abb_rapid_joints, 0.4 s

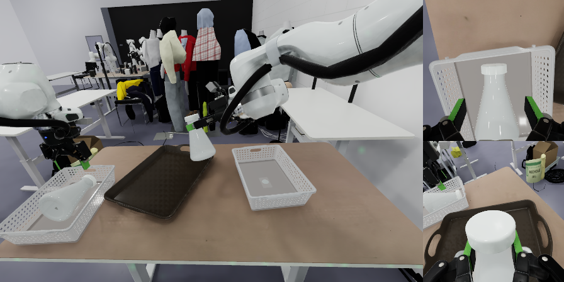R joints 2 25 32 -99 74 145 -94, 633 65 206, 18 89 -41, 93 -29 -21, 49. L joints -5 -6 14 -131 1 127 13, 500 479 117, 2 0 -100, -5 -100 0, 88. Camera -15 -41 496, 88 5 -48, 3 -100 -5
T_ROB_R: MoveAbsJ [1.8,24.6,31.9,-99.3,74.4,144.6,-94.0], vmax, fine, tool0;
T_ROB_R: g_MoveTo 49.0;
T_ROB_L: MoveAbsJ [-5.4,-6.2,13.7,-131.0,1.0,127.4,13.0], vmax, fine, tool0;
T_ROB_L: g_MoveTo 88.1;

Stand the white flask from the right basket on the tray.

T_ROB_R: MoveAbsJ [0.6,37.9,35.4,-90.2,81.2,139.7,-114.5], vmax, fine, tool0;
T_ROB_R: g_MoveTo 9.3;
T_ROB_L: g_MoveTo 88.8;
